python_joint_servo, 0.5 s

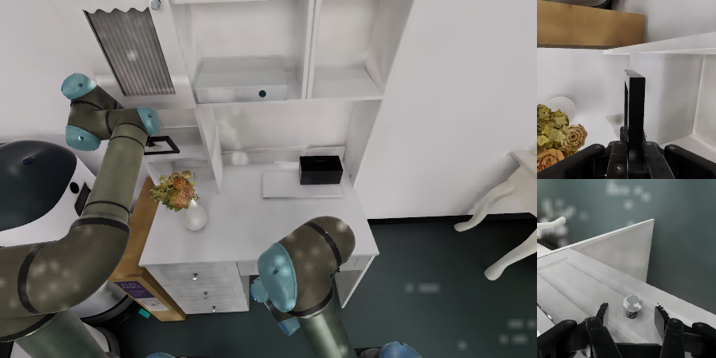R joints 124 -49 136 -186 -136 21, 379 -117 -71, 48 -53 -70, 0 80 -60, 57. L joints 95 -74 67 -106 -103 96, 693 444 417, 40 -18 -90, 91 -1 41, 13. Camera -75 13 988, 69 -1 -72, -4 -100 -2
right.servo_j([2.171, -0.862, 2.382, -3.245, -2.368, 0.374])
right.gripper.move(0.057)
left.servo_j([1.664, -1.285, 1.168, -1.857, -1.791, 1.677])
left.gripper.move(0.013)

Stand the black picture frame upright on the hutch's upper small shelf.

right.servo_j([2.097, -0.733, 2.360, -3.423, -2.357, 0.272])
left.servo_j([1.656, -1.146, 1.128, -1.956, -1.789, 1.669])
left.gripper.move(0.000)
